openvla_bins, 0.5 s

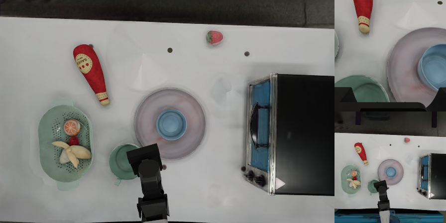R -78 151 959, -25 -60 76, 96 -26 11, 44. Camera 1046, 2 -2 -100

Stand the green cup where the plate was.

127 128 128 127 128 129 152
